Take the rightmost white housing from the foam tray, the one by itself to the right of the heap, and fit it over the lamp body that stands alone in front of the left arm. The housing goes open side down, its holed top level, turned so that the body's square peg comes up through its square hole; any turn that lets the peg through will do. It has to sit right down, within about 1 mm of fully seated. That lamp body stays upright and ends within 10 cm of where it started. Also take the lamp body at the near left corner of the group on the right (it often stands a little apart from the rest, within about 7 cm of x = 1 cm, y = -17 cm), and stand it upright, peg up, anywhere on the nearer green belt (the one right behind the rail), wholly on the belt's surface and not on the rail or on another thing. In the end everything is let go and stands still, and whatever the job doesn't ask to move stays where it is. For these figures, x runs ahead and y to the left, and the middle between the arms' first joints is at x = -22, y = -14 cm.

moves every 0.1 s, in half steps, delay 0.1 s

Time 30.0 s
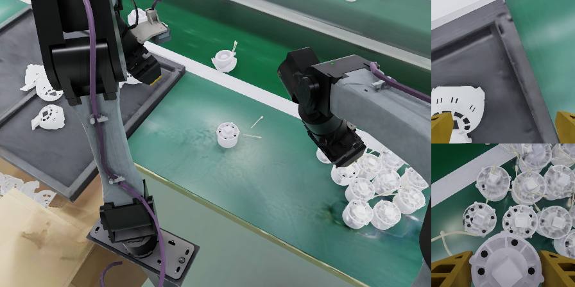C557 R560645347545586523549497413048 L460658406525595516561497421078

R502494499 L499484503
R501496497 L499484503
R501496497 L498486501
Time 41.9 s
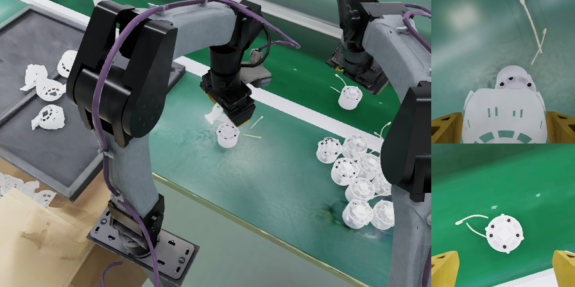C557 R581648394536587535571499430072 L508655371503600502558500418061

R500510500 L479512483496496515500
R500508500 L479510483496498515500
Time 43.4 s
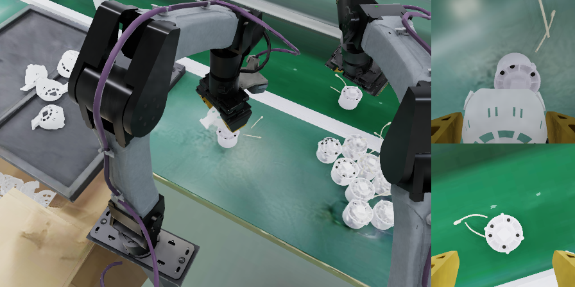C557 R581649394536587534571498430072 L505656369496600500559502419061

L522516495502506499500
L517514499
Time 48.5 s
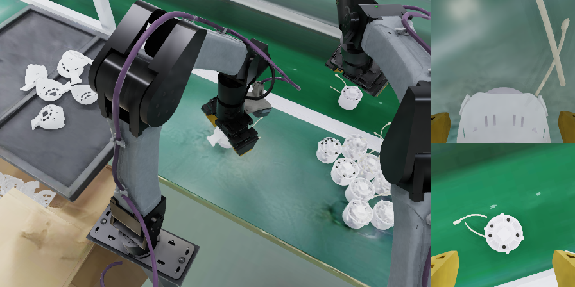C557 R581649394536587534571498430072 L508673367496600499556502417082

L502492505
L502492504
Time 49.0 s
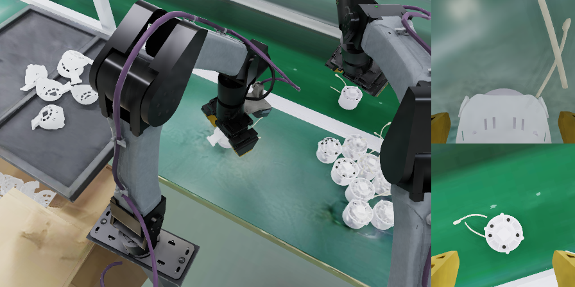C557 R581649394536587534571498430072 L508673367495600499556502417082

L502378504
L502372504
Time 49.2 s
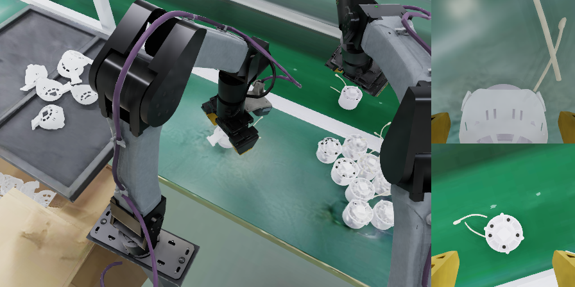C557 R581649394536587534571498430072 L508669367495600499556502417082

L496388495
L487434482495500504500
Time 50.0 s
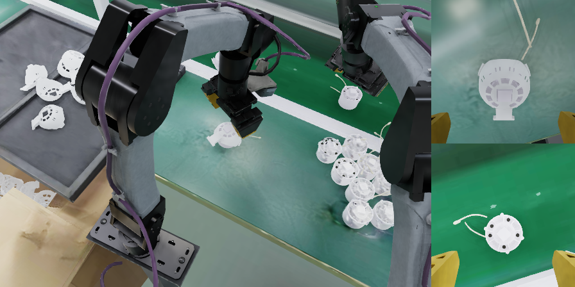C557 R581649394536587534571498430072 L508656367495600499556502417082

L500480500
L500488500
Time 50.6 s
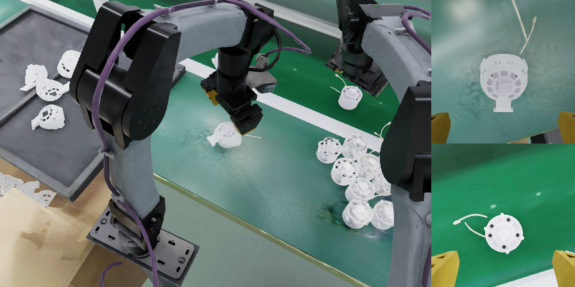C557 R581649394536587534571498430072 L508653367496600500556502417082

hold
hold
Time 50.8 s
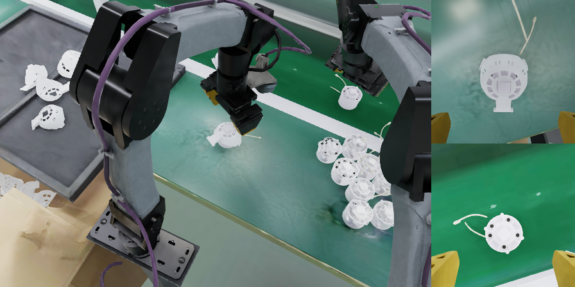C557 R581649394536587534571498430072 L508653367496600500556502417082

hold
hold
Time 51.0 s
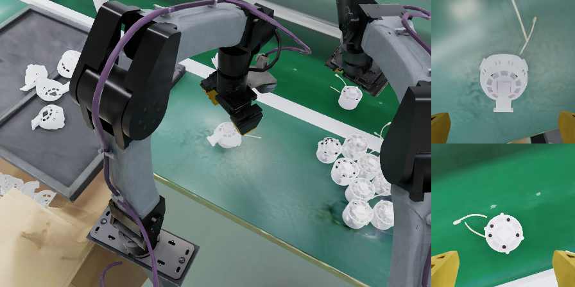C557 R581649394536587534571498430072 L508653367496600500556502417082

hold
hold
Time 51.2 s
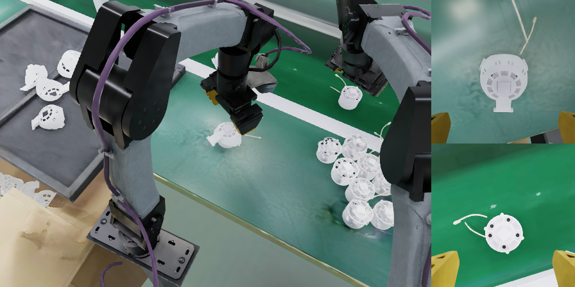C557 R581649394536587534571498430072 L508653367496600500556502417082

hold
hold
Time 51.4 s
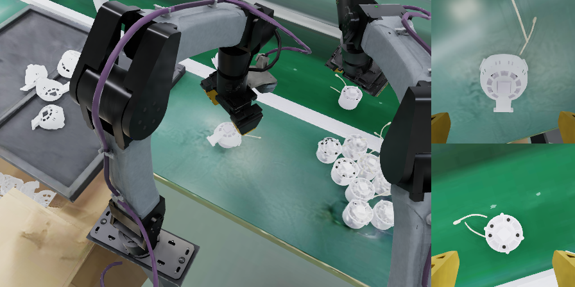C557 R581649394536587534571498430072 L508653367496600500556502417082

hold
hold
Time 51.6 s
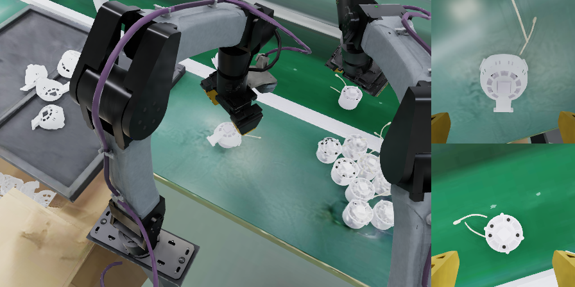C557 R581649394536587534571498430072 L508653367496600500556502417082

done
